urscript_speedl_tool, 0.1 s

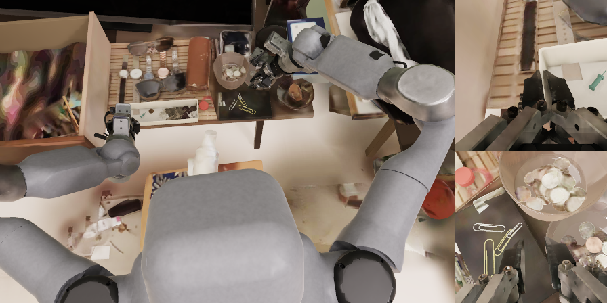R 58 1069 693, -47 86 20, 37 -1 93, 23. L -338 1105 613, -19 60 78, 97 22 7, 5. Camera 1139, -1 92 40, 100 1 0

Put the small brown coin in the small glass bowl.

speedl(in_tool([0.083, -0.095, 0.046, -0.22, -0.02, 0.36]), a=5) # right
rq_move(189) # right
speedl(in_tool([0.000, 0.000, 0.000, 0.00, 0.00, 0.00]), a=5) # left
rq_move(253) # left
